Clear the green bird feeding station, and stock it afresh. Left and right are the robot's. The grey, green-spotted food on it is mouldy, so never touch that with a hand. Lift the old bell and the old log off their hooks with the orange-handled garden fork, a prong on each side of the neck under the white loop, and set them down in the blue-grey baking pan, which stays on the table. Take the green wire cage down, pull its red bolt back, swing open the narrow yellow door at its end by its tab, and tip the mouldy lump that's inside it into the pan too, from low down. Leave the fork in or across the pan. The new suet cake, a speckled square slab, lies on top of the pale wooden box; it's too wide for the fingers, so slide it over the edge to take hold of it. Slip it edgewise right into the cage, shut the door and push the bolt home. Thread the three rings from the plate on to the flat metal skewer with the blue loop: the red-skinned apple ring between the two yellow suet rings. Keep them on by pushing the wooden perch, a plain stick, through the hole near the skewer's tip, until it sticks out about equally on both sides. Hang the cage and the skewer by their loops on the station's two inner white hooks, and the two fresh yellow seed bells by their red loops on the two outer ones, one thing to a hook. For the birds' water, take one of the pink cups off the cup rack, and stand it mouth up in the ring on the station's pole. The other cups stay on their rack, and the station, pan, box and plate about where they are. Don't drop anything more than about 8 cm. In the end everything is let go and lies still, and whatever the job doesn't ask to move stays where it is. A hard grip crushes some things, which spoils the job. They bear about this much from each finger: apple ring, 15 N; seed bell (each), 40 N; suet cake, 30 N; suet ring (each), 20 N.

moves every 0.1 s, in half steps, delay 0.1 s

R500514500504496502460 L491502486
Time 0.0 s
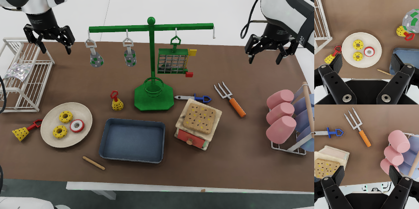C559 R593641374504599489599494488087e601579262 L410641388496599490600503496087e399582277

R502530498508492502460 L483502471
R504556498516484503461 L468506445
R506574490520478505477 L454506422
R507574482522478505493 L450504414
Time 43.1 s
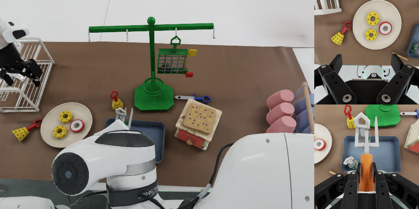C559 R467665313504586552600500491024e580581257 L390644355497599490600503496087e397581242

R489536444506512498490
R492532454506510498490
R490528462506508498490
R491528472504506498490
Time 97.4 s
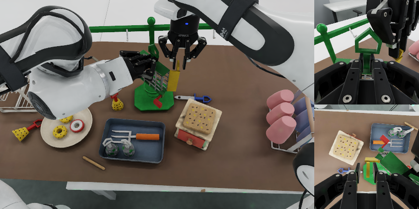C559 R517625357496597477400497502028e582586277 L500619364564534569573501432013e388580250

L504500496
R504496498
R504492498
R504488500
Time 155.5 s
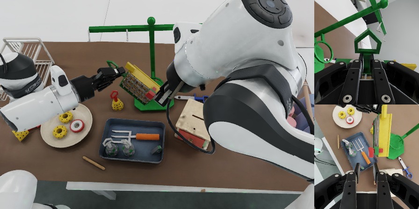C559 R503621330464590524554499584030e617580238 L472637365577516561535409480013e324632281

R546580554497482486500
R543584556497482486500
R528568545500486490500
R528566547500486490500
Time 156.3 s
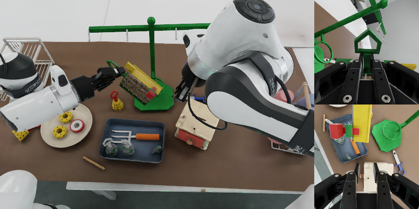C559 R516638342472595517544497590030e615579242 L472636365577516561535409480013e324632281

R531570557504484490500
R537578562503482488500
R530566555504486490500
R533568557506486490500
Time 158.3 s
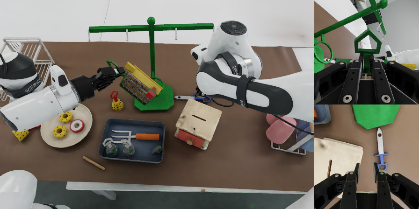C559 R543681372491599508521494598030e598579263 L472636365577516561535409480013e324632281

R535568564503482484500
R535570564503482484500
R529558559503484488500
R522556551504486490500
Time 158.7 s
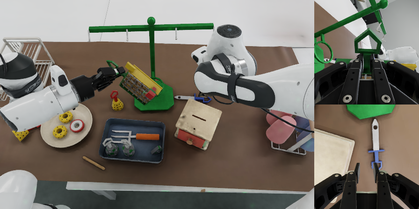C559 R548690378496600507517494598030e593581269 L472636365577516561535409479013e324632281

R514550543504488492500
R510546538504488494500
R508542534504488494500
R505536532504490496500
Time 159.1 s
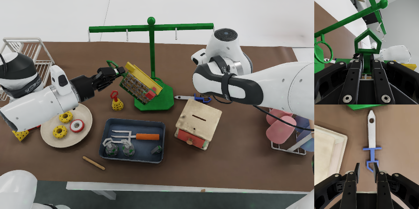C559 R551696381499600507514493599030e589583274 L472636365577516561535409479013e324632281

R503532530504490496500
R501528528504490496500
R499528526504490498500
R497530524504492498500
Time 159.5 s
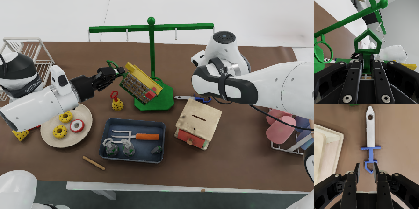C559 R552699383500600507513493599030e588584276 L472636365577516561535409479013e324632281

R497530522504492498500
R499524522504492498500
R497518520504490498500
R497514518504490498500
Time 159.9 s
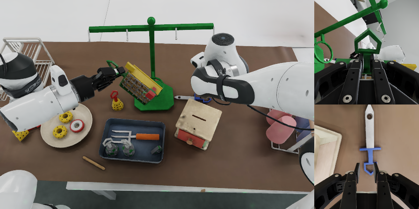C559 R552702383500600507513493599030e587585277 L472636365577516561535409479013e324632281

R497512518504492498500
R497510518504492498500
R497510516502492498500
R499508512
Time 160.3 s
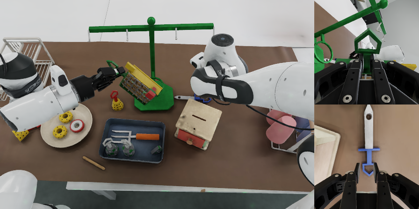C559 R552702384501600508511492599030e586585278 L472636365577516561535409479013e324632281

R498504508
R500502504
hold
R500496498
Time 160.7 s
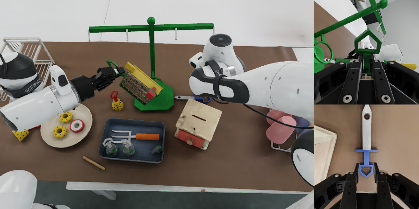C559 R552704386501600508509492599030e585586279 L472636365577516561535409479013e324632281

R498496496
R498498496
R498498494
R500498494
R500498496
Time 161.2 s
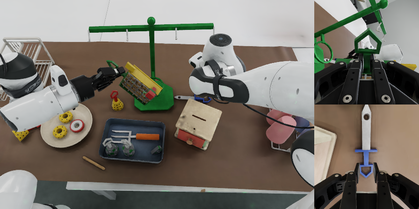C559 R552704386501600509509491599030e585586279 L472636365577516561535409479013e324632281

R502498496
R502498496
R502508496
R502518496
R502534498
R502546500
R502552504
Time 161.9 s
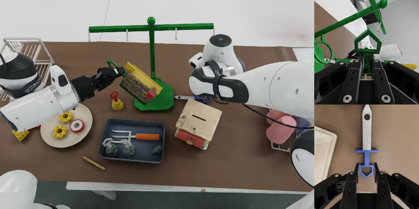C559 R552705386501600508509492599030e584586279 L472636365577516561535409479013e324632281

R502544504
R502538504
R500532504
R500530502
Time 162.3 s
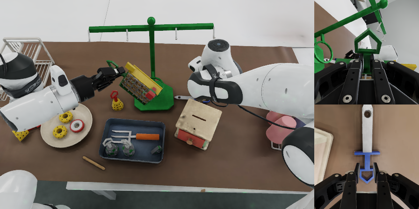C559 R552710386501600508509492599030e582588282 L472636365577516561535409479013e324632281

R500530502
R500530502
R500530502
R500528502
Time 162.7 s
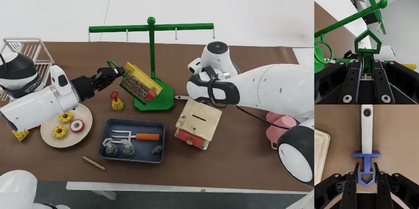C559 R552713387502600508509492599030e581589283 L472636365577516561535409479013e324632281

R500522500
R500518500
R500514500
R500512500
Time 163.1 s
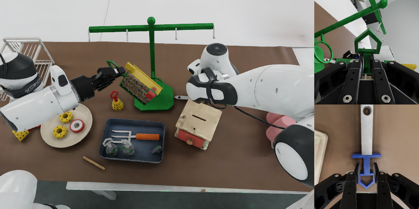C559 R552714387502600508509492599030e580589284 L472636365577516561535409479013e324632281

R500512500
R500512500
R500510500
R500508500
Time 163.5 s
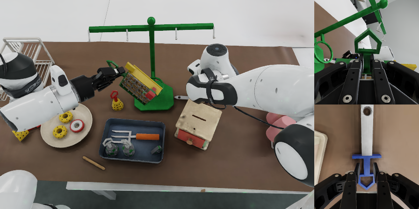C559 R552715387501600508509492599030e580589284 L472636365577516561535409479013e324632281

hold
hold
hold
hold
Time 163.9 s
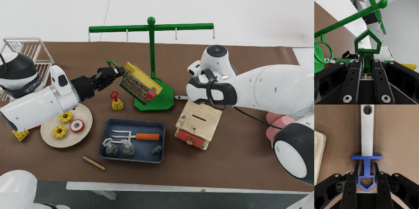C559 R552716387501600508509492599030e580590285 L472636365577516561535409479013e324632281

hold
R500500500
hold
R500502500
R500504500
R500506500
R500508500
R500506500500500500470
R500506500500500500470
R500506500500500500470
R502506500500500500486
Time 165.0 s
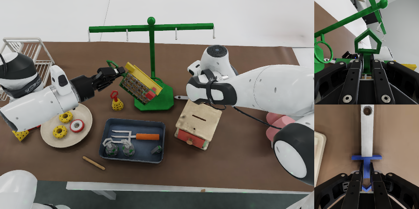C559 R552716387501600508509491599013e580590285 L472636365577516561535409479013e324632281

R502506498500500500488
R502506498500500500488
R502506498500500500488
R502506498
R502506498
R502506498
R502506498
R502500498
R502494498
R502474498
R502454498
R502432498
R502408498
R504404496
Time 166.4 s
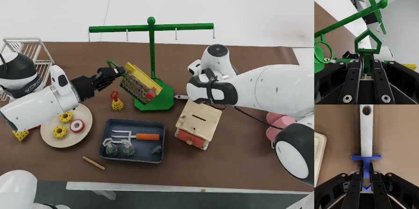C559 R551714387500600509509491599013e581589284 L472636365577516561535409479013e324632281

R508410498
R512432497
R514452499500502494490
R514466499500502492490
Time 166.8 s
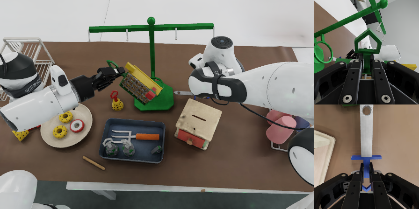C559 R550706387497600509509491599013e584587280 L472636365577516561535409479013e324632281

R514472499500502492490
R514472499500502492490
R514472499500502492490
R510474502500502494490
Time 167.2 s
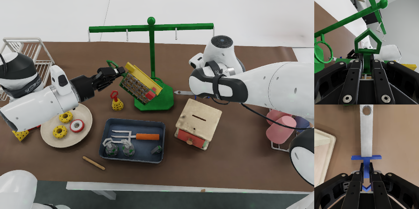C559 R551705387499600509508491599013e585586280 L472636365577516561535409479013e324632281

R506478502
R504486500
R502496500
hold
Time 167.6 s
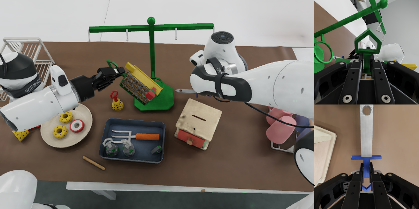C559 R552701387500600509509491599013e586585279 L472636365577516561535409479013e324632281

R498506498
R496506498
R496506498
R498506500
R500506500
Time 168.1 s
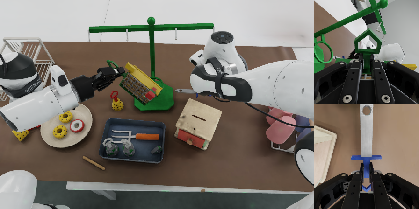C559 R552701387501600509509491599013e586585279 L472636365577516561535409479013e324632281

R502506500
R502506500
R500504500
hold
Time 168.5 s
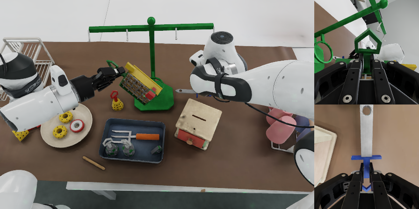C559 R552702387501600509509491599013e586585279 L472636365577516561535409479013e324632281

hold
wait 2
R512496497 L508502504500498506490
R524490495 L516502505503494512490
R547478486 L535504512507490524490
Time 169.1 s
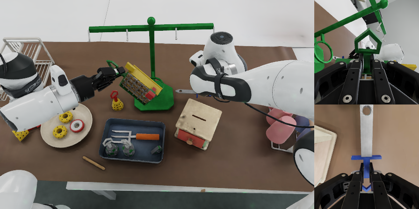C559 R553702387501600509509491599013e586585279 L472637366577517561536409480013e325631281

R569466475 L551506520510484534490
R557466473 L549506514509488530490
R564458465 L555508516510486534490
R570454461 L555508522510486536490
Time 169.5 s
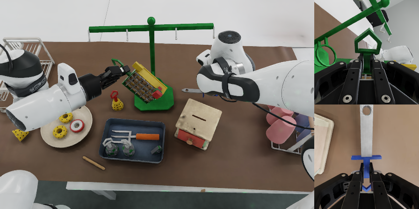C559 R560700386503600509511491599013e589584276 L477637367572523566546414480013e329624282

R574454461498496504490 L549506526510484536490
R582452458498494504490 L557506529514482539490e594390508
R586450456498494504490 L566506533516478545490e611386509
R562462463498494504490 L553506528514484535490
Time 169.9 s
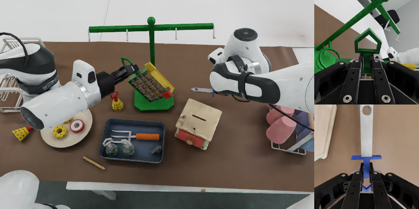C559 R571695383502600509512491599013e595581271 L484638369563532571561423481013e338611284

R549468466498494504490 L559504527514482539490
R537474470500492502490 L561504531514480541490
R525482477500492502490 L564502537516478547490
R517486481500492502490 L574500539518476551490
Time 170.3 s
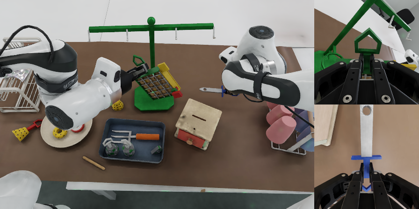C559 R578691380502600509512491599013e600580266 L492639372550539577575436484013e352600285

R511488483498492502490 L580500540520476553490
R509490488498492502490 L582500540522474555490
R507490488498494502490 L582498542524474555490
R508490490500494502490 L580498544524474555490
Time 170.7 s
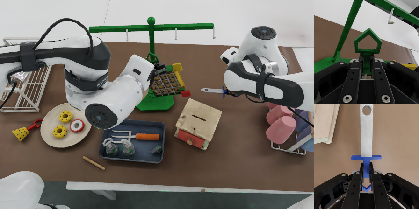C559 R579691379502600509511491599013e601580265 L502640375532545583589457489013e372589284

R506490490 L578496549524474555490
R504492490 L572494553524474553490
R500494492 L550488548524480539490
R496498496 L540484552524482533490
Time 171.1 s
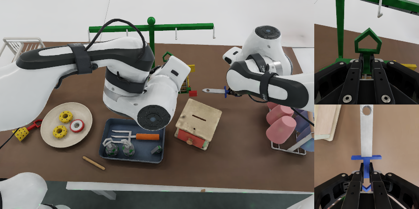C559 R580689378501600509509491599013e602579264 L513642378513547587598479496013e398582277

R496500500 L528486553519486529490
R498502502 L518488551515490523490
R500504502 L508488554513492517490
R500504504 L500490552511494514490
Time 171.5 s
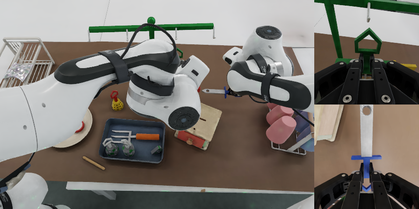C559 R580689377500600509509491599013e603579263 L519641382504542590600490500013e416583268

R500504504 L494494550509494512490
R500502504 L490494548508496510490
R500502504 L492496542508496510490e534512498
R500502504 L492498540508496508490
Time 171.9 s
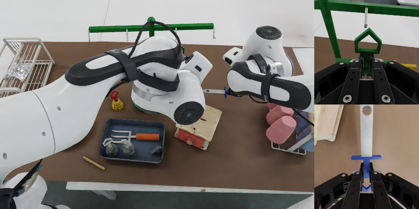C559 R580689377500600509509491599013e603579263 L520641387502541591600492501013e422584266

R500502504 L492500538506496508490
R500502504 L494500536506496508490
R500502504 L493502530506496508490
R500502504 L495502524506496508490
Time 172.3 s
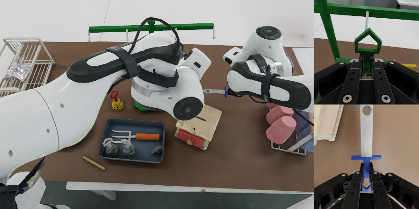C559 R580689377500600509509491599013e603579263 L519640389502541591600492502013e423584267

R500502504 L497504520506498510490
R500502504 L497504518506498508490
R500500504 L495504518506498508490
R500498504 L493502520506496508490
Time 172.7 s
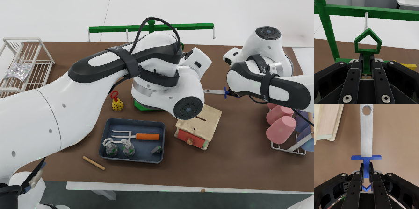C559 R580690377500600509509491599013e603579263 L520640390502540591600493501013e424585266

R498498504 L495502518504496508490
R498498504 L497500514504498506490
R498498504 L500498506
R498498504
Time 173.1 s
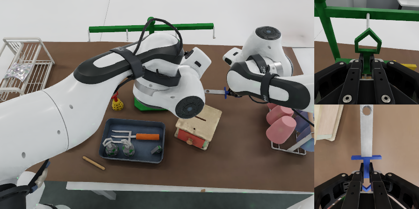C559 R580690377501600509509491599013e602579263 L519641392499539592600496503013e426585266

R498498504
hold
L496498498
L496500498
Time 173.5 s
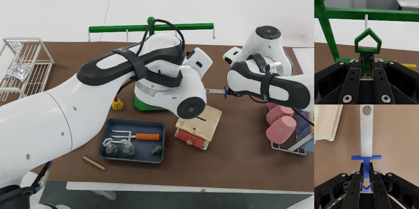C559 R580689378501600509509491599012e602579263 L519640393499538593600496503013e427586266

L496500498
L496500498
L496500498
L496500498
L496500500
L496502504
L495502512498498498490
L497502520500498496490
L499502528
L504502534
L508504536502500498490
